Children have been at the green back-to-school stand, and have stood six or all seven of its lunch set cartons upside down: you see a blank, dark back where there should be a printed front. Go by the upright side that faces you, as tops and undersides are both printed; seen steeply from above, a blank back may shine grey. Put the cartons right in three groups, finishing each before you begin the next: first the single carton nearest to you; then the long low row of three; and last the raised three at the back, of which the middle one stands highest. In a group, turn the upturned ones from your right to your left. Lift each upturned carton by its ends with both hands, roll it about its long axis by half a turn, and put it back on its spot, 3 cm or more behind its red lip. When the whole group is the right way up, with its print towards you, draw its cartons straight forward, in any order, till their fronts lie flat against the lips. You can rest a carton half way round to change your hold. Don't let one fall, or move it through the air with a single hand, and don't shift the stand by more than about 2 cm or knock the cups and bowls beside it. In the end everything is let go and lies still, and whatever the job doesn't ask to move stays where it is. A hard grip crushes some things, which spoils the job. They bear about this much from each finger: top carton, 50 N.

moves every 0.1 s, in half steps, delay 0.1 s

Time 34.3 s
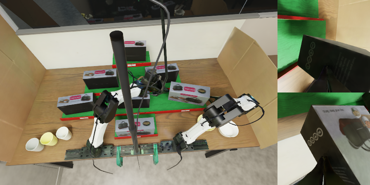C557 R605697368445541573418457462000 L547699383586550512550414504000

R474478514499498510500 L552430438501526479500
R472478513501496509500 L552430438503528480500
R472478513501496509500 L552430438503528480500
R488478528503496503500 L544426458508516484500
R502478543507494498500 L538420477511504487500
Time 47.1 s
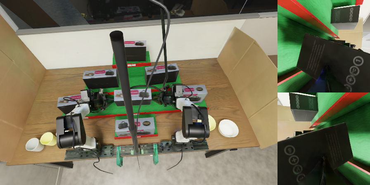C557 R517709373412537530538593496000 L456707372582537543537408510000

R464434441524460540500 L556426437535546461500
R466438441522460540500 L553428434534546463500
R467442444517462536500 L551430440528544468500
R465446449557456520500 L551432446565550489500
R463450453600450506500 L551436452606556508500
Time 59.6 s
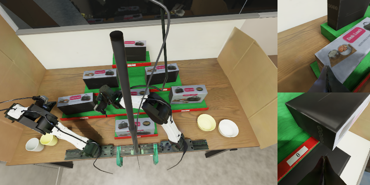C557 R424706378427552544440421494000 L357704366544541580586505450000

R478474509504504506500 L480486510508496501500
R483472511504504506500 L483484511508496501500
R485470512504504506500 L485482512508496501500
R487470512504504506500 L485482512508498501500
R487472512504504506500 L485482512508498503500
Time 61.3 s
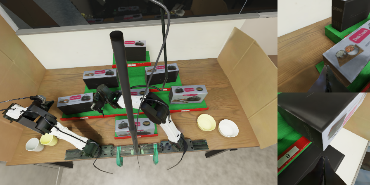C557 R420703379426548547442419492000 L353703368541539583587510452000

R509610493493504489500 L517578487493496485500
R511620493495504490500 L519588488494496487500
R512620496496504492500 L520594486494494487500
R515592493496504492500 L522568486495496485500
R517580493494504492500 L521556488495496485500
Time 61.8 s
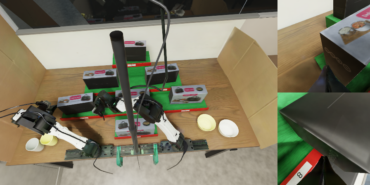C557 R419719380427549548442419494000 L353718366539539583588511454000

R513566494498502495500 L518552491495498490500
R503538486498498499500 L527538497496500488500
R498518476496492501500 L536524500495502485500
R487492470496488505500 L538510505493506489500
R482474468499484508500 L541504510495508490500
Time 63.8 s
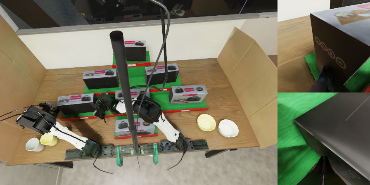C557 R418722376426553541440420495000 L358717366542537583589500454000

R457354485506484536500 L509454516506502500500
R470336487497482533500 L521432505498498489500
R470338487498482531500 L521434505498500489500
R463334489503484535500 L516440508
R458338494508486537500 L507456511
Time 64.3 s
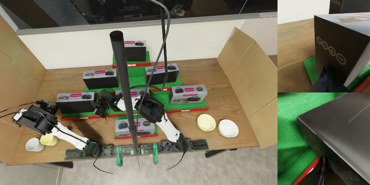C557 R419717376424554536442419497000 L359711365543537583590496456000

R461356490507488534500 L509468510
R462362489508488532500 L511470510
R462362489508488532500 L511470510
R460362488510488533500 L511470510
R462362489510488533500 L511470510
R474340489499482534500 L530450500496498488500
R474340489499482534500 L530450500496498488500
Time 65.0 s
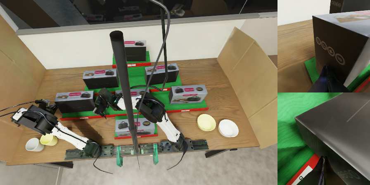C557 R420716376423554534442419498000 L360710365543537582590494456000

R469338491503484535500 L525454502499500491500
R464348494509488535500 L520468505
R463360489508488532500 L518478504
R476342485499482534500 L534458495495498485500
R476342485499482534500 L533458497495498485500
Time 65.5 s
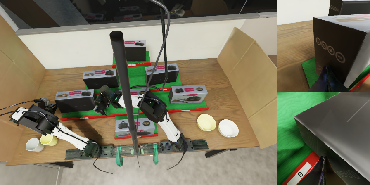C557 R421713376422555530442418501000 L361706364544537582590488458000

R470340487503484535500 L528462499497500490500
R464348487507486534500 L520472503
R464362481508486532500 L518478502
R476350477495478532500 L536458494493498483500
R478350477496478530500 L536458496493498485500
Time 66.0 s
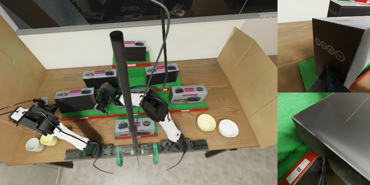C557 R423710377421556527443418504000 L363704363544537582590482460000

R472346477501478534500 L530462500497498490500
R466354477507482534500 L522470504
R478350471495474532500 L540458495492498480500
R479358469496476530500 L538458494493498483500
R472358471499478534500 L532462499498500489500
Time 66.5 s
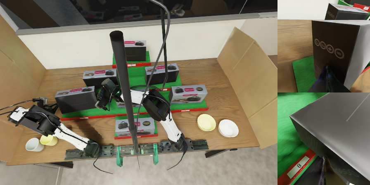C557 R425705379420556521445417508000 L366700361545537581589473463000

R465364467504480531500 L524470504
R479362463492474529500 L542460496493498483500
R495356460482466528500 L560444485485494469500
R490358463485468531500 L555446490488494474500
R475360457496470535500 L537458498495496485500
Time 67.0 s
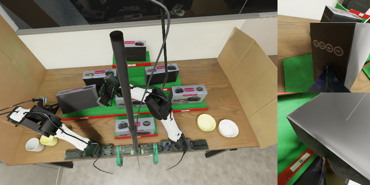C557 R428701381418556513445418515000 L371695359547537580587462467000

R465380443500472530500 L524476504499500491500
R461398435499472527500 L523484506499502491500
R459406435500472525500 L523484508501502492500
R458410432500472525500 L525486509501502492500
R457412430498470525500 L524486511501504492500
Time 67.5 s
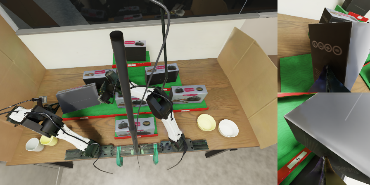C557 R428699381417555511447417515000 L371694359546537581586461469000

R455418425498470525500 L526486511499504491500
R455420425498468525500 L526486511501504492500
R455420425455492525500 L526486511478488454500
R455420425414516527500 L526486511455470416500
R455418425382534528500 L526486511436458386500
R452416426367544529500 L526486511428450373500
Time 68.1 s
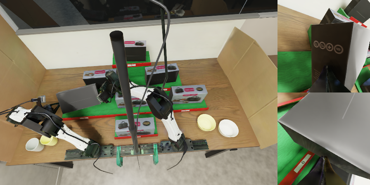C557 R429699381417555510452421539000 L371694359546537581579442482000

R452416426358548529500 L525488513425448365500
R453418424356552530500 L527488514421446362500
R453416424353552531500 L527488514420446359500
R453416424351552530500 L528490512420444359500
R451416423351552530500 L528490512418444359500
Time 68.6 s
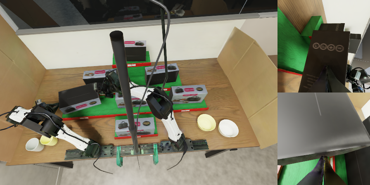C557 R429700381418556511498478598000 L371694359546538580513408536000

R451416423351552530500 L528490512419444357500
R451416423353552531500 L528488512420446359500
R451416423354552529500 L528488512420446359500
R452416426355554527500 L528488512420446359500
R451416428355554527500 L526488511420444359500
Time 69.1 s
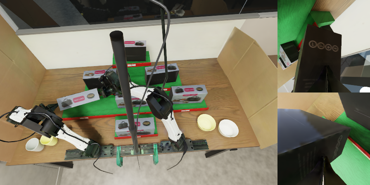C557 R429700379418556509547559566000 L371694359547537580432457560000

R453416430355554527500 L528488512418444359500
R452414437357556528500 L528490510418446359500
R454414437397534527500 L528490510441462397500
R454414439438512525500 L528490510464480434500
R454414439470492524500 L531490509481492464500
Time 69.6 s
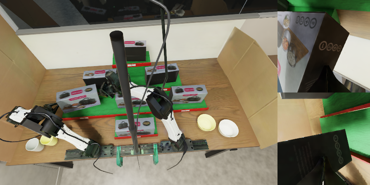C557 R429700377418556507553581476000 L370694359547536581414542531000

R454414439487484525500 L531490509489500477500
R453412441496480524500 L531490509493502485500
R453412441500476525500 L530488511496504488500
R453412441501476526500 L531488509498504489500
R453412441504476525500 L531488509497504490500
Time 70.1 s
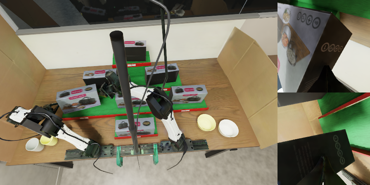C557 R429700377418557506552579469000 L370695359547536581416548527000

R450424449510480520500 L517486519503506497500
R447438458516484514500 L505482529510508501500
R434438458527484514500 L492486542514514514500
R421436459538484513500 L481492553518520521500
R420438470547486510500 L480504557518524528500
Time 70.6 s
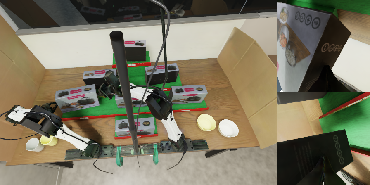C557 R427700376419557509553580472000 L367694361546536581415543530000

R419440478552488510500 L482512557518526532500
R422450485552490508500 L486526557518526532500
R425460490550492507500 L491538554517526531500
R428478475538488505500 L506542549512524519500
R434496458528484506500 L521538543509522510500
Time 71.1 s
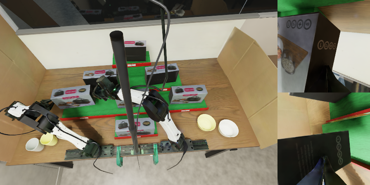C557 R419701376422558524558581494000 L358701370547537580412519543000

R436500458523484508500 L527546537507520505500
R437500463519486511500 L532558535508518503500
R442514460518486510500 L535568533506518500500
R446534455514484507500 L539574533503516497500
R455550452508484503500 L544568526500516494500
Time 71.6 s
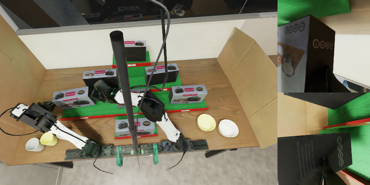C557 R416706379424556533559581500000 L355712372547537580412510547000

R462556451503484499500 L546554520498514493500
R467548450501484498500 L546540519498514493500
R465526449501482503500 L544522520500512494500
R465514454502482505500 L542520519500512494500
R463506460502484507500 L539522516498510493500
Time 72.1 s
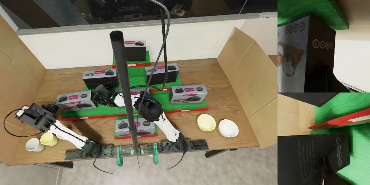C557 R416718378427560534564577500000 L355721373549539578413509549000

R465504462502486507500 L539524516499510491500
R468504463502486505500 L540526514497510490500
R470502466502486505500 L538526513497510490500
R470500470504488508500 L538524513498510493500
R470502470504488506500 L536526513496510492500
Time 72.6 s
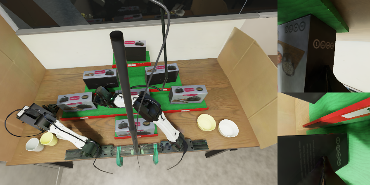C557 R416721378428561533564576500000 L355722373549539578414509550000

R472504471502488505500 L537528511496510492500
R472500471502488505500 L535528508497508490500
R470494470504488508500 L535526508496508492500
R470494470504488508500 L535526508494508492500
R472494471502488505500 L536526506493510491500
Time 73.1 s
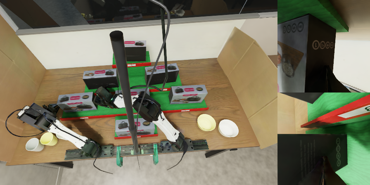C557 R417722378428561534564576500000 L355723374548538579413508550000

R472494471502488505500 L536526506493510491500
R470494470502488505500 L536526506493510491500
R470494470502488505500 L536526506493510491500
R472494471502488505500 L536526506493510491500
R490506492504496501500 L518518502495506496500
R508518513504504495500 L501510498498502499500
R516524521505508491500 L495508496500500500500
R534536542507516487500 L479500493504496506500
R553546561507524481500 L462492489507492509500
R559552567507526479500 L459490490507492509500
R550550558517512476500 L467498491505496510500
R542548549525496473500 L477508492500502513500
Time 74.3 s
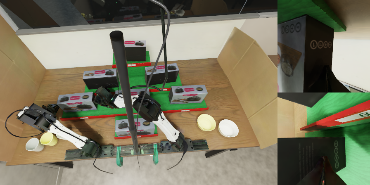C557 R418723380430561538566575500000 L354722373547538580413506548000

R538552537532484469500 L484512497500508517500
R534554531537478466500 L487514500501510522500
R534554529538476465500 L490518499503512522500
R535558527539474463500 L488518498502514524500
R534560525539474463500 L486520497501514526500
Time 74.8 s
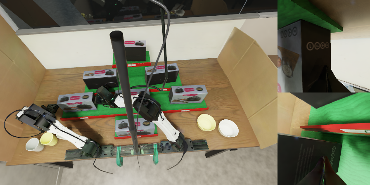C557 R418723381430561538571565526000 L353723373547540578415498552000

R534562523539474461500 L488520498501514526500
R533562520539472463500 L488518498501514526500
R530560517539472463500 L487518500503514527500
R528558516539472463500 L487518500503514527500
R528558516539472463500 L487520502503514527500
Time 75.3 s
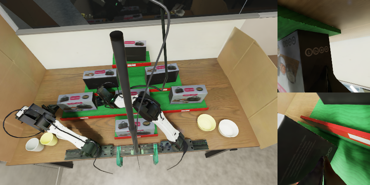C557 R419725381431561538570545555000 L353725372547545576420487558000

R528558516539472463500 L487518502503516529500
R528558512539470463500 L487518502503516529500
R530558513539470463500 L487516500503516529500
R530558513539470461500 L488514498503514527500
R529560514541472461500 L490510499503514529500
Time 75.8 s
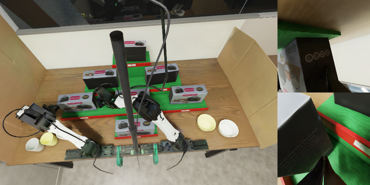C557 R419726381431562538561520577000 L353726372547549573426476563000

R529560514541472461500 L492508497503514529500
R531560515539472461500 L495502496501514526500
R531560515541474461500 L496496494501514526500
R530558517541474461500 L495494496503514529500
R531560515539474461500 L495492496502516530500
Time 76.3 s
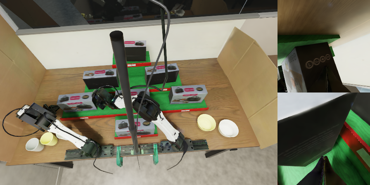C557 R419728381432563538545496589000 L352728372546553571433468567000

R531558515539472461500 L497494497502516530500
R531558515539472461500 L495494496504516531500
R531558515541472461500 L495496496505516529500
R531560513539472461500 L498498495503516529500
R528556510539472461500 L499498496503518529500
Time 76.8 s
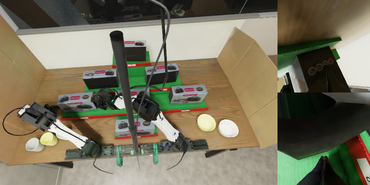C557 R419729381432563538520466592000 L352731372545558568444459572000

R525552507539470463500 L499500496502518530500
R523546502535472468500 L497496497503516529500
R521544501529476472500 L495494496501514526500
R519542500523478476500 L495492496502512524500
R518536504517484481500 L492490497503512522500
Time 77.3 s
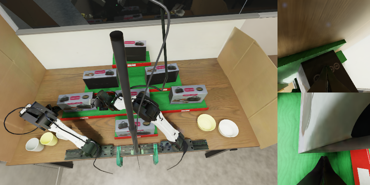C557 R419730379432563537497447585000 L354734372544562565455453576000

R516534502522480480500 L492488497503512522500
R515534499527474478500 L492490497504514525500
R517534500523480478500 L492490497503512522500
R520534503515488482500 L492486497502508518500
R521534507507496486500 L492484497501506515500
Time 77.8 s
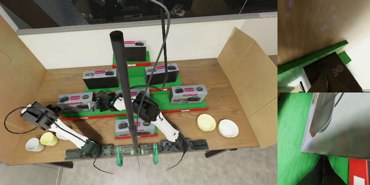C557 R418730377431563535482438576000 L354735371544564563462450578000

R523534508504500489500 L492482497502504513500
R521534507501502490500 L492482499502504513500
R521534507501502490500 L492482499502504513500
R518528510501504492500 L494484500500504511500
R516524510500504494500 L496492499500502506500
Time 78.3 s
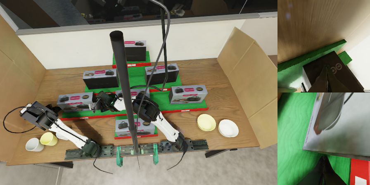C557 R419731377431564535479437575000 L353733371541566563465447578000

R513520511500504494500
R511518510499504496500
R508510507
R504504506
R504502506
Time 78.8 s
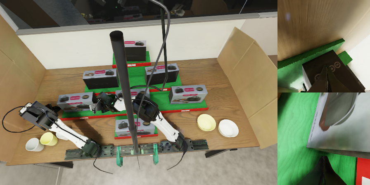C557 R419734377433566535478438575000 L353733371541567562467447578000

R502500505
R502500505
R503500503
hold
hold
hold
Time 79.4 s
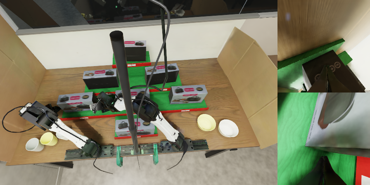C557 R420734377433566535478438575000 L353733371541567562467447578000

hold
R496508511501504496500 L503498499501498503500
R493516525503506492500 L507496498501494504500
R480498514503502499500 L516494502500496500500
R462462499504496512500 L523494506499498491500
R453440483502490518500 L528502512500502487500
R446432472502486520500 L535506516502504484500
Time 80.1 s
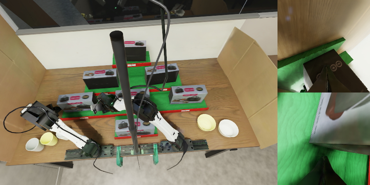C557 R421739378437570535476440576000 L354733371538567563468445577000

R450432478502488520500 L533506516501504485500
R454434481504490518500 L530506513501502485500
R457436485504492518500 L523508508501500485500
R460438488505492517500 L521508507500500487500
R462440489503492516500 L521508507500500487500
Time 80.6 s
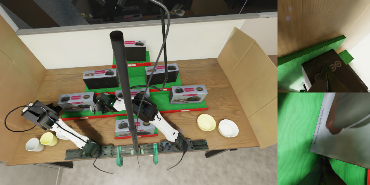C557 R419738377436569534476440576000 L355733372540567563468445578000

R462440489503492516500 L521508507500500487500
R454430486504492518500 L525500509503500486500
R448420484507488522500 L528492510505502485500
R448416461505488523500 L527492490502502488500
R448408437504486525500 L523492470499502491500
R449410416502488524500 L524494451498502493500
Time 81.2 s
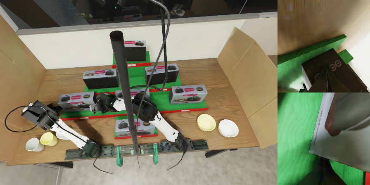C557 R419738377436569535476440576000 L356733371541566563466446577000

R451412398501486526500 L522494444499504496500
R452412394500484525500 L522494449501508498500
R452412413500482525500 L521494469500508500500
R455412425500484525500 L523494476500510500500
R455412429500484525500 L525494477501510498500
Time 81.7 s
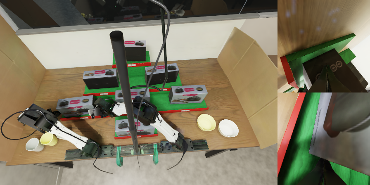C557 R419737369437568537478439576000 L356733362541566563465448578000

R455414425500484525500 L525494473499508497500
R454416420498482525500 L522496474501506498500
R453420418498482525500 L521496476499506497500
R455420423498482525500 L523496476499506497500
R455416429500482525500 L523496476497506497500
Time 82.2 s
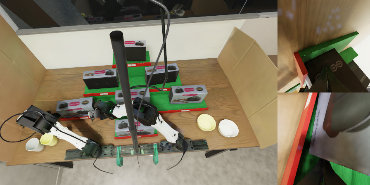C557 R420737365437568538479438576000 L356733358542566563466447578000

R456412433500482525500 L525496477497506497500
R454414439500482525500 L524496479497506497500
R454414444497482527500 L524496481496506494500
R454414445497482527500 L522498480496504494500
R454414445497482527500 L521498482494504494500
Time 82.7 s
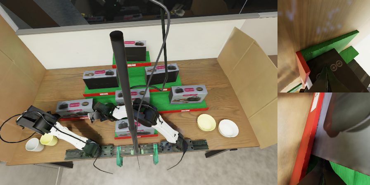C557 R420737363438568538479438576000 L357733357542565563468446578000

R453414447500480525500 L523498483494504494500
R453414447500480525500 L521498482494504494500
R453414447500480525500 L521498482494504494500
R453414447500480525500 L521498482494504494500
R453414441500480525500 L521498482494502494500
R453414435500480525500 L521498482494502494500
R453414428500480525500 L523498483494502494500
R453414430500480525500 L521498482492502493500
R452414437499480527500 L521498482492502493500
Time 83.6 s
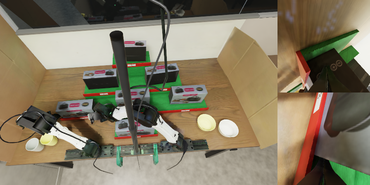C557 R420737361438568539479438576000 L357733357542565563468445577000

R452414438497480527500 L521498482494502494500
R452414438497480527500 L521498482494502494500
R452414438498480525500 L521498482492502493500
R452414438498478525500 L521498482492502493500
R451414440498478525500 L521498482494502494500
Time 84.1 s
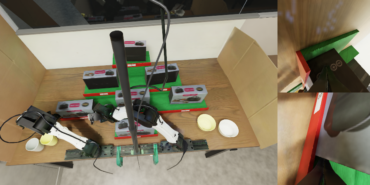C557 R420737361438568540480438576000 L357733357542565563468445577000

R451414440498478525500 L521498482494502494500
R451412440497478527500 L521498482492502493500
R468432457498486518500 L509494482494502498500
R486452474500492513500 L495492483496500505500
R501470490501498504500 L484488484497500509500
R503472491 L483488483497500509500
R519490507503506499500 L472484484499498515500
R534510523503512492500 L460480486500498519500
R552528538503518484500 L452478487500498523500
R552530538503518484500 L449476488502496524500
R550504526498514487500 L453450494501500526500
R551480518494512492500 L460424501501504526500
R555454511491514495500 L454402505504506531500
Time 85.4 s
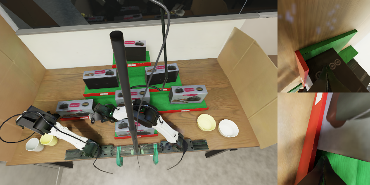C557 R424739362443572541480440577000 L356730358541565563468445577000

R557436507490514499500 L451396506505508534500
R564434506487516500500 L454398505506508536500
R568444505485516499500 L460400505504510536500
R573454504485518501500 L468400506504510536500
R575460503485518501500 L474398508506512536500
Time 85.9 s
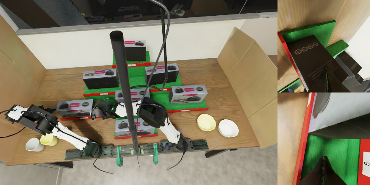C557 R431724361444573539486445582000 L353712360538567564476440576000

R581464505482520502500 L494410506506514536500
R582466508482520504500 L511422506505514534500
R583470510481522506500 L531434509505516534500
R586474509479524505500 L543444511505518534500
R588480510476524507500 L556464509503516529500
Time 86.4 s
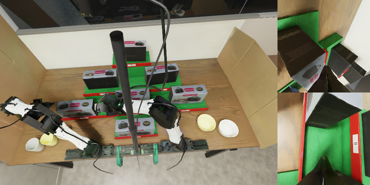C557 R442713362444574537497453588000 L360698364535568564491434574000

R589484512476526508500 L559478508501514526500
R591490513476526508500 L562488505500514523500
R591494513475526510500 L560492504500514523500
R591498513475526510500 L560494504501512522500
R592500511473528510500 L560498504501512522500
